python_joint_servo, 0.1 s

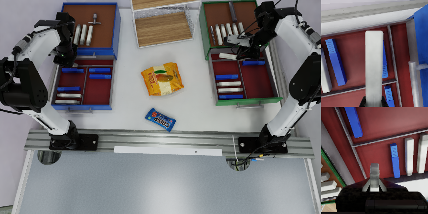R joints 8 107 93 -71 -17 -72, 361 -300 152, 4 30 -95, -99 16 1, 15. L joints -2 97 76 -63 -17 -81, 327 441 137, 10 31 -95, 98 -17 4, 15. Camera -162 28 898, 35 1 -94, 1 -100 0
right.servo_j([0.135, 1.862, 1.620, -1.232, -0.296, -1.256])
right.gripper.move(0.015)
left.servo_j([-0.028, 1.695, 1.326, -1.105, -0.300, -1.420])
left.gripper.move(0.015)

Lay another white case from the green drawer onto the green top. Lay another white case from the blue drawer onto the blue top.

right.servo_j([0.099, 1.853, 1.691, -1.243, -0.271, -1.063])
right.gripper.move(0.000)
left.servo_j([-0.063, 1.721, 1.495, -1.232, -0.280, -1.225])
left.gripper.move(0.000)
